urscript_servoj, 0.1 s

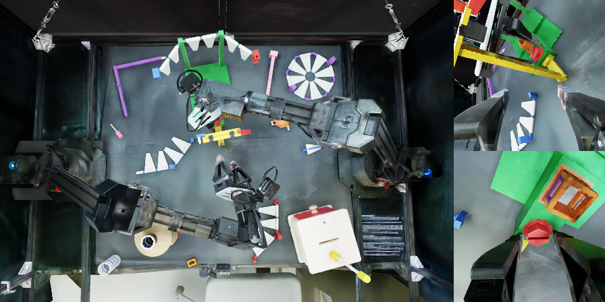R joints -19 41 -27 2 80 30, 153 18 51, -6 -6 -100, 66 -76 1, 34. L joints -18 53 -37 57 110 -61, 17 -10 120, 90 19 -39, -21 -59 -78, 58. Camera -20 6 857, 9 -2 -100, -1 -100 2
servoj([-0.3403, 0.7160, -0.4691, 0.0427, 1.3930, 0.5272]) # right
rq_move(114) # right
servoj([-0.3143, 0.9287, -0.6408, 0.9971, 1.9261, -1.0612]) # left
rq_move(15) # left

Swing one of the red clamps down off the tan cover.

rq_move(111) # right
servoj([-0.3288, 0.8835, -0.6561, 0.9740, 1.9397, -0.9692]) # left
rq_move(11) # left
